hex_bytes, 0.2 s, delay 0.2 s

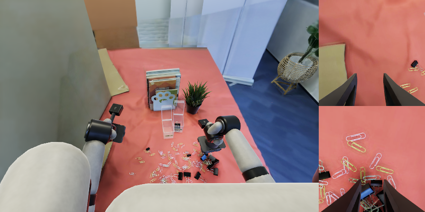R 212 658 364, -6 98 17, 98 2 21, 29. L -173 569 394, 15 84 53, 97 -1 -26, 35. Base. Camera 693, 0 71 70, 100 0 0

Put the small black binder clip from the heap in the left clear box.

7FB8368597CD8087FDAC88008008008008008009E6800800800
